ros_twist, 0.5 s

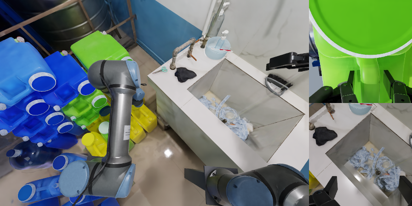R 373 -363 405, 46 0 -89, 0 -100 0, 88. L 666 379 -28, 68 73 -8, -6 -6 -100, 44. Camera 74 -3 753, 41 7 -91, 8 -100 -4

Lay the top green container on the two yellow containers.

right_twist: {linear: {x: 0.000, y: 0.000, z: 0.000}, angular: {x: 0.00, y: 0.00, z: 0.00}}
right_gripper: {position: 0.088}
left_twist: {linear: {x: 0.000, y: 0.000, z: 0.001}, angular: {x: 0.00, y: 0.00, z: 0.00}}
left_gripper: {position: 0.000}
